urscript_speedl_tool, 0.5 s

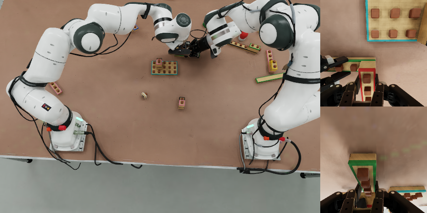R 158 1121 786, -71 70 1, -3 -2 -100, 32. L 101 1096 804, 0 97 26, -100 -1 3, 32. Camera 1138, -1 93 36, 100 1 0

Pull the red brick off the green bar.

speedl(in_tool([0.047, 0.005, 0.041, -0.02, 0.03, 0.02]), a=5) # right
rq_move(255) # right
speedl(in_tool([0.000, 0.002, -0.006, 0.00, 0.00, 0.00]), a=5) # left
rq_move(255) # left
